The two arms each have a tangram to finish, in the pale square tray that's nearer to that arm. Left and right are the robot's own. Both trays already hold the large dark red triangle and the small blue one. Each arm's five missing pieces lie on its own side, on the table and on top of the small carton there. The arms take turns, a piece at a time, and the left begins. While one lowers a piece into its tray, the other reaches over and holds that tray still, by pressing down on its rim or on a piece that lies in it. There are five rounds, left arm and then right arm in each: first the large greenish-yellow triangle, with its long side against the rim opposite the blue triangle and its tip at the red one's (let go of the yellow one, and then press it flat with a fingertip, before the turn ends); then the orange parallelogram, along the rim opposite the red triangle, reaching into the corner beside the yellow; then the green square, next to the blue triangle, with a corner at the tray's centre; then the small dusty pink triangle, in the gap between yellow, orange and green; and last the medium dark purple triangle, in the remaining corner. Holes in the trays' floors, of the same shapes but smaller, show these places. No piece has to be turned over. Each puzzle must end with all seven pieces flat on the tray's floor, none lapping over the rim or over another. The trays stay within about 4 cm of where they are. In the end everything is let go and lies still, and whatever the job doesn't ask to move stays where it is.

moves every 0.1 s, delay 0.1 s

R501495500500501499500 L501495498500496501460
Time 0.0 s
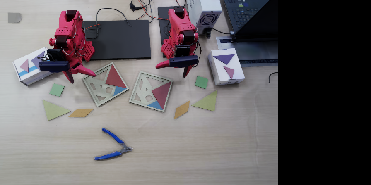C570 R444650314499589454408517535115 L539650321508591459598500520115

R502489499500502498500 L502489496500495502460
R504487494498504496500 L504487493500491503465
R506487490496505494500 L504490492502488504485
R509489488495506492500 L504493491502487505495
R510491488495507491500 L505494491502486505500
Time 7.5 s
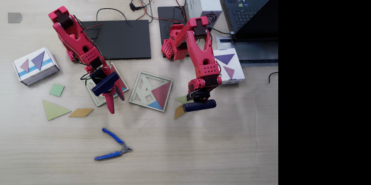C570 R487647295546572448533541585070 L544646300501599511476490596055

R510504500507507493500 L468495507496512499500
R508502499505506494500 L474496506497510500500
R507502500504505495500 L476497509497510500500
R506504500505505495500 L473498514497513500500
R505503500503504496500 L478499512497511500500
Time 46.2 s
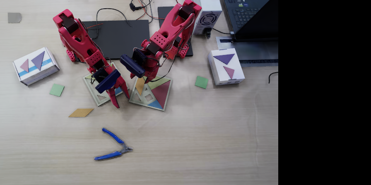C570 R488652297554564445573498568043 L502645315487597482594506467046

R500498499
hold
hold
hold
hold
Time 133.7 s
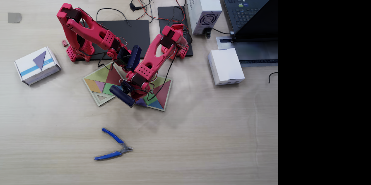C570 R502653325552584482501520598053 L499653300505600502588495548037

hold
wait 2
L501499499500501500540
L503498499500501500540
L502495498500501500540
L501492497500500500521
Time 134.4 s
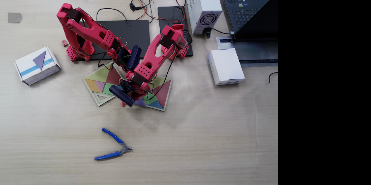C570 R502653325552584482501520598053 L499653301505600502588495548073

L497494489500500500509
L493497480
L491498475494500505500
L490495472487499509500
L496499484493499505500
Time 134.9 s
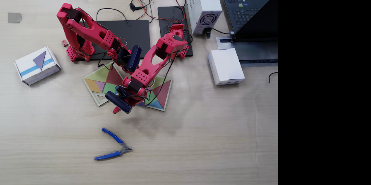C570 R502653325552584482501520598053 L496651294501600498588500547087

L502504495500500500500
L503518499503500498500
L503529499503499498500
L503525499
L503502502
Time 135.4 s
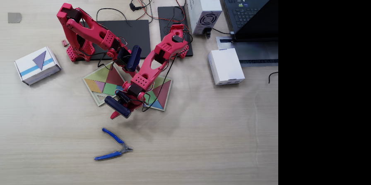C570 R502653325552584482501520598053 L494655290497600492588506547087

L504488507504498497500
L504487506503498498500
L501492504501500499500
L502498506
L501500508503500498500
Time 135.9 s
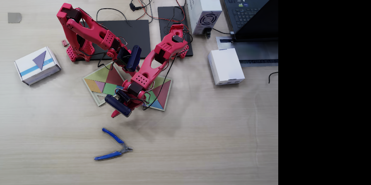C570 R502653325551584482501520598053 L495653292500600496588501548087

L501501510504500497500
L501501509504500497500
L501501508503500498500
L501499506
L501500503
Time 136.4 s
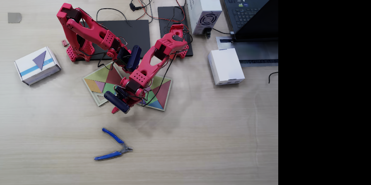C570 R502653325551584482501520598053 L495654296504600502588496548087

R504488501499500498500 L501487501498500501500
R507477501499499496500 L501475502496500503500
R509480500498499494500 L500481501497500502500
R514482498497499490500 L501496502
R513486498497499491500
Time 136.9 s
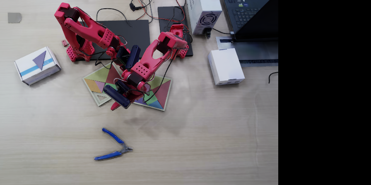C570 R499653326544588484499518598053 L495647296501600498588500548087

R513485499497499491500
R512486499497499492500
R512486499497499492500
R509490499498499494500
R506493499499500496500
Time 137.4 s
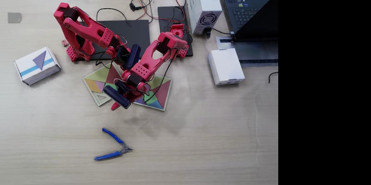C570 R500652325547587483500519598053 L496648297502600498588499548087

R504495500
R502498500
hold
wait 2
R490500503500499503500
R478500504500498506500
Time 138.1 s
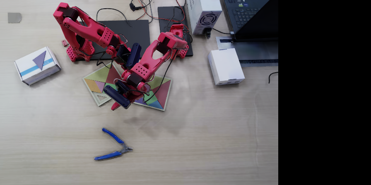C570 R502648325552584482501520598053 L496648297502600499588499548087

R467501501501501510500
R462500495501504511500
R465499493501505509500
R466499491502507510500
R465499488502510511500
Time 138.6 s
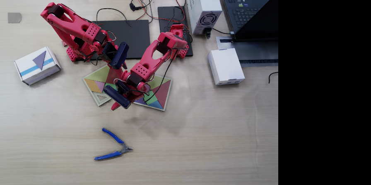C570 R487647324539590481503519598053 L496648297502600499588499548087

R470499489502509509500
R470498488503511509500 L500497502
R468495485503514509500 L501494504
R479496490502509505500 L500495503
R479496491502510505500 L498496504500501500500
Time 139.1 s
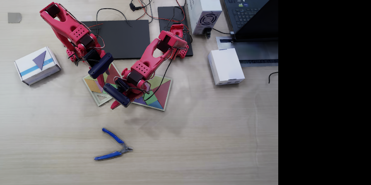C570 R471645318521596479520516597053 L495646297501600497588500548087

R470497489505514507500 L495493506498501502500
R466496488506517507500 L495493510496502503500
R466497490506517506500 L497496514497502503500
R466497493507517505500 L498499518498503502500
R467497495507517504500 L497500520498503503500
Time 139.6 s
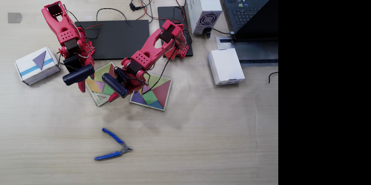C570 R456643312507598482544513589053 L494642302497600494589505545087

R467497497507517503500 L498501522497503503500
R467498499507517502500 L499502523497504504500
R468498503507518501500 L500503524497504504500
R468498505507518500500 L501504525498504504500
R468498508506518500500 L503504526498504505500
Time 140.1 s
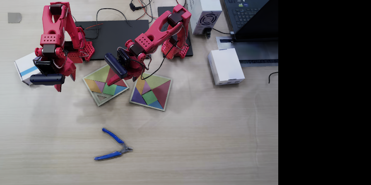C570 R439641311498600492570507571053 L492642314489599488591515539087

R469498510506518499500 L504505526498504505500
R470499514506518498500 L506506527498505505500
R471499516505518498500 L507507526498505506500
R474499519504518498500 L508507524499505506500
R476499521503519498500 L509507521499504505500
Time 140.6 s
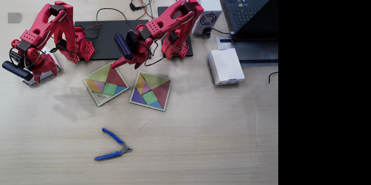C570 R423640317498600499590502544053 L494644327477596485592526530087

R478500523503519497500 L508506518499504505500
R479501524502518497500 L507505515500503504500
R489501516502510498500 L504503508
R493503514501509498500 L503502505500502502500
R492504517501511497500 L503502505499502503500
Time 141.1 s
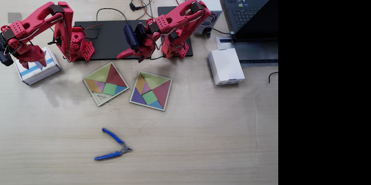C570 R413640327500600501599499517053 L497646335470594486591533525087

R493505517501510497500 L503503505
R496506514501507498500 L502502503
R497506512501506498500 L501502503500501501500
R498506511501506498500 L501501502
R499506508501504498500 L501501501
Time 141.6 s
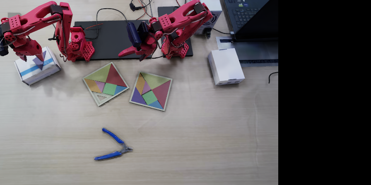C570 R409641334501600501600499501053 L498646337467594486591535523087

R501507505501502497500
R502509503
R503510503
R503510503
R503507502
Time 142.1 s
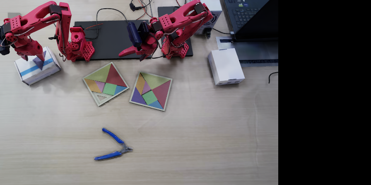C570 R408643335501600501600499498053 L498646337467594486591535523087

R503504502
R502502502
R502502502
R502502502
R502502502
R502502501
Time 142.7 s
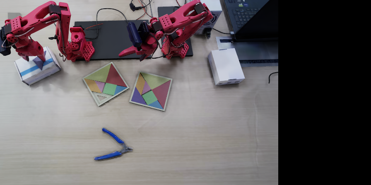C570 R408644335502600501600498499053 L498647337467593486591535523087

R501501501
hold
hold
hold
hold
R499499499500500501481
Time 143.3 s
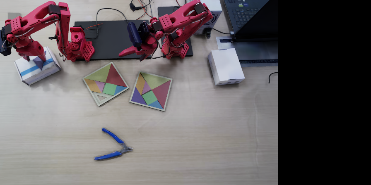C570 R409645336503600502600497499053 L498647337467593486591535523087

R496497498499500503481
R497498499499500502486
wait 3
R500499500500500500506
hold
R501492497500499500500 L500500500500500500460
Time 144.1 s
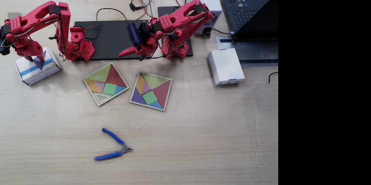C570 R408644335500600501600500499038 L498647337467593486591535523087

R503485494501497499500 L500500500500500500460
R503484485500491500500 L500500500500500500468
R503487478500486501500 L500500500500500500488
R507491474500484501500
R509493472500483501500
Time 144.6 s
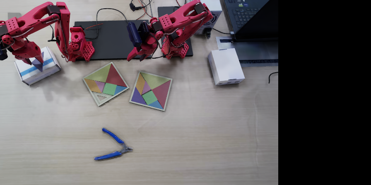C570 R410639329503600503599497515038 L498647337467593486591535523046

R511496471499483502500 L496499499
R512498471498483502500 L491498498500500501500
R515499472498483502500 L485498496
R518499473498483502500 L482498495
R521500475499483501500 L476500492
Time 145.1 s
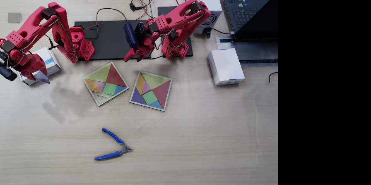C570 R418638315501600504589497546038 L494647336467594487591535523045

R523501476499483501500 L472500489500498502500
R526503478498483501500 L470500489
R529503480498483501500 L470501489
R531504483498483501500 L474502491
R532505485498483501500 L478503492500499500500
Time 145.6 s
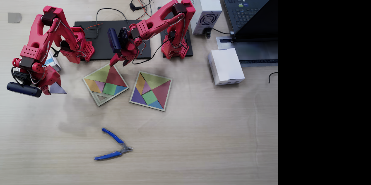C570 R433640304499600503567498574038 L480648331466593487590536524045

R533505488498483500500 L482505494
R534505490498483500500 L487507495
R521503494498490500500 L493504496
R521504497499491500500 L498505498
R530507497498487500500 L501508499
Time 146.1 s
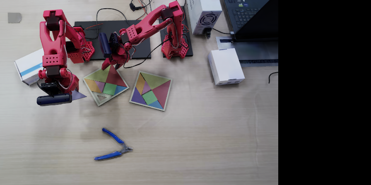C570 R446643301498600503548499588038 L474650330466593487590536524045

R524505498498490500500 L502507499
R519506501499492500500 L506507500501500496500
R520508503500491500500 L506506500501500495500
R520509504501491500500 L506507501501500495500
R515509503500494500500 L505506500501499496500
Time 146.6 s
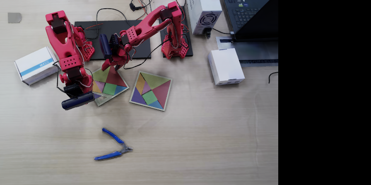C570 R459647301497600501529500596038 L474652330466593487590537524045

R512508502499495500500 L505505500501499497500
R509508502500496500500 L504504500501500497500
R508507502 L505505500501500496500
R506505502500498500500 L505505500501500497500
R503505501 L504504500501499497500
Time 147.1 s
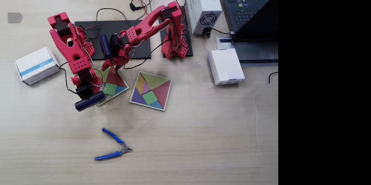C570 R463650301497600501523500597038 L474652330466593487590537524045

R502507500 L504504500501500497500
R501508500 L504504500
R501506501 L503503500
R501503501 L502503500
L502502500
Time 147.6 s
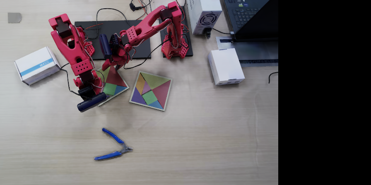C570 R463653302497600501522500597038 L474652330466593487590536524045

L502502500
L501502500
L501502500
hold
hold
hold
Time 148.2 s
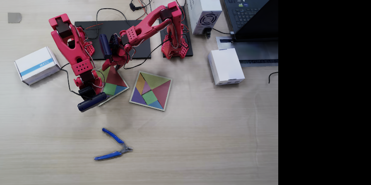C570 R463653302498600501522500598038 L474652330467593487590536524045

hold
R500499501500500500515
R500497502500500500514
R499493500500500500511
R499490496499499499500
R491493490
